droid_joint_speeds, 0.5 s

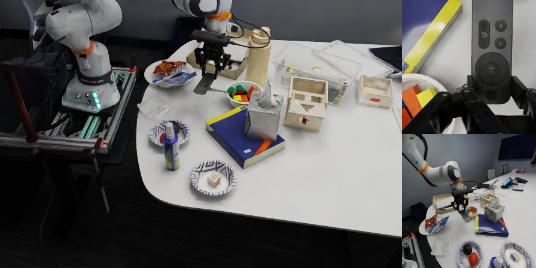R joints -48 5 62 -143 -25 134 -41, 419 63 157, -8 -28 -96, -96 27 0, 47. Camera 505 -1120 969, -7 72 -69, 99 10 0

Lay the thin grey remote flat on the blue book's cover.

[-0.10, 0.16, -0.19, -0.04, -0.47, 0.22, -0.33, 0.92]
